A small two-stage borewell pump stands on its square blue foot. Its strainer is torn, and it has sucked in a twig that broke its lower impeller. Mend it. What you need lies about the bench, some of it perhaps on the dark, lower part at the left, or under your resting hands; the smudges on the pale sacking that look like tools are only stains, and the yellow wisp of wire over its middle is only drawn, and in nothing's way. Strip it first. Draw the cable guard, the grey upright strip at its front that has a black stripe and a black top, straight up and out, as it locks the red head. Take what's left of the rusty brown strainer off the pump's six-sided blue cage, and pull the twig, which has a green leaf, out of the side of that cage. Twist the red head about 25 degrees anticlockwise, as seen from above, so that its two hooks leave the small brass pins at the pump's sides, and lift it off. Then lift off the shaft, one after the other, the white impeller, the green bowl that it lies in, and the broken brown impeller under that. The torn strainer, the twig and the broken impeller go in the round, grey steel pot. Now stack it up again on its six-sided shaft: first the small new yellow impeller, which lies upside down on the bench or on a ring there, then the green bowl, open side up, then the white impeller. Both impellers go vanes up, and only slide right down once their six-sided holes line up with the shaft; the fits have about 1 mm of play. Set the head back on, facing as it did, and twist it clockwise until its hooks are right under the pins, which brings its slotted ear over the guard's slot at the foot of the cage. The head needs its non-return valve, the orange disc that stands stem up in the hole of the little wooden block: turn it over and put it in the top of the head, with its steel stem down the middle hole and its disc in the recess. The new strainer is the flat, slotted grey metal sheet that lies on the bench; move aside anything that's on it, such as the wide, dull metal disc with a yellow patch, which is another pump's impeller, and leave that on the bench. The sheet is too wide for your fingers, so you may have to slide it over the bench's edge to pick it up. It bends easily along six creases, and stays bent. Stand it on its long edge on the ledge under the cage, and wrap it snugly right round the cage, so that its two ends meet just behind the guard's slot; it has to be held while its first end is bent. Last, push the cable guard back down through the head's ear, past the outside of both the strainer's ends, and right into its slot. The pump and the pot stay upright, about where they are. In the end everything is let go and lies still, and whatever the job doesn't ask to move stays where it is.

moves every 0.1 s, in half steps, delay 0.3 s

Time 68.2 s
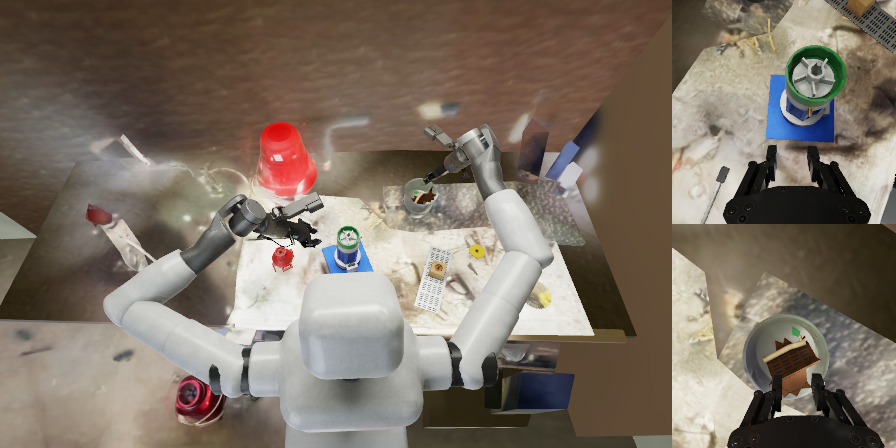C559 R574742437481593532585499553029e602683340 L483735378557579524537501407032e384693312

L534478504498502506500e526462533
L530480502496502506500e526452531
L526480505500502508500
L522486505
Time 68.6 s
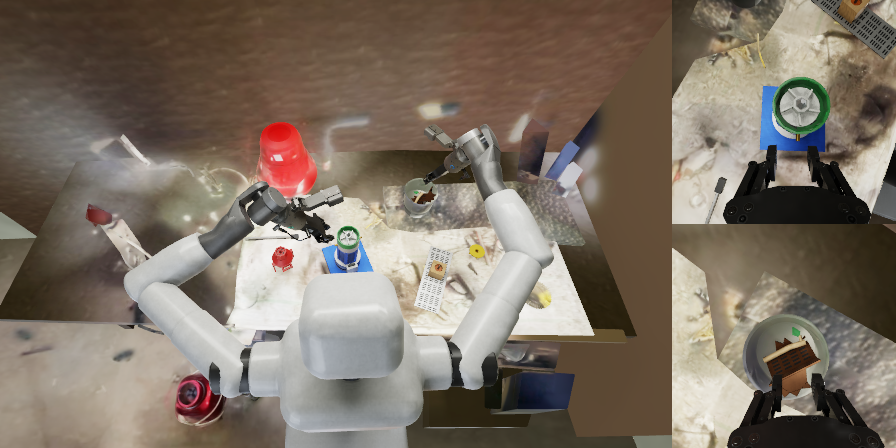C559 R574742437481593532585499553029e602683340 L493730378553583520535500406032e392691324

L520488503500502504500
L514492501e515462509
L512492501498502504500
L510492503
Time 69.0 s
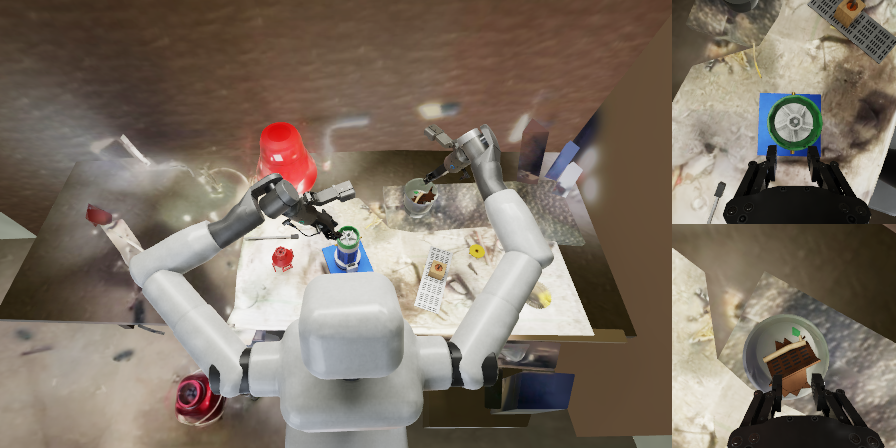C559 R574742437481593532585499553029e602683340 L498727379550585518534500406032e397683329

L514490501
L514492501500500502500e514460503
L508494502e508460500
L498496504
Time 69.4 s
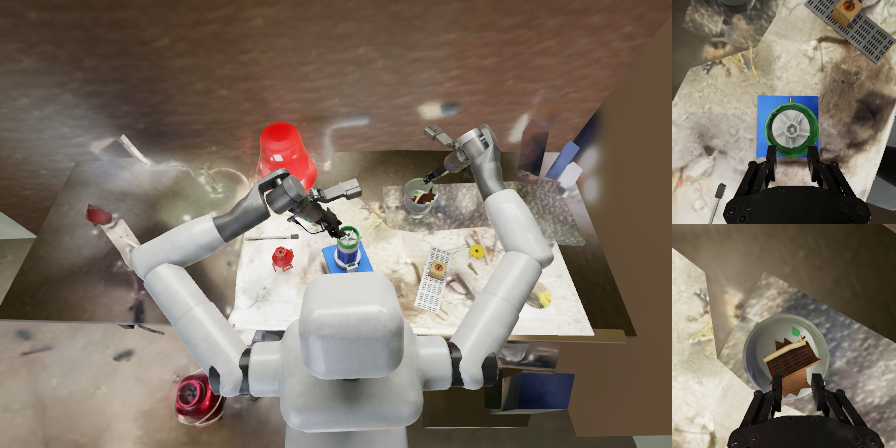C559 R574742437481593532585499553029e602683340 L501726379548586517533500405032e399679331

hold
hold
hold
L510518503
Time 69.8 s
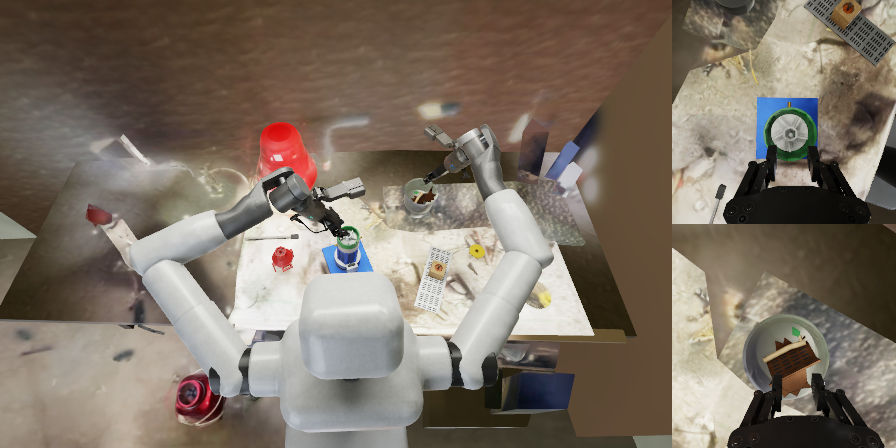C559 R574742437481593532585499553029e602683340 L502725379547587517533500405032e401674331

L516534507
L518542503498502500500
L514534503e512478505
L510526503e512466501
L502518508
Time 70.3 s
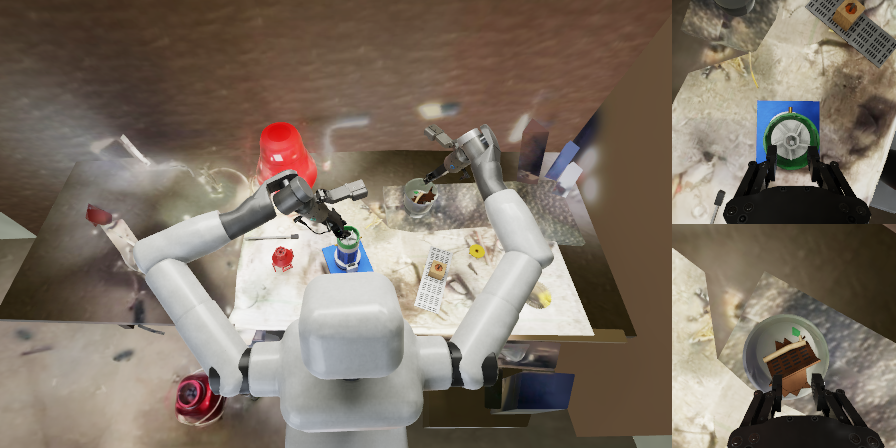C559 R574742437481593532585499553029e602683340 L504727380547586517533501405032e402675332

L502516504
L502516500
L500518498e506478498
L500518498e508474498
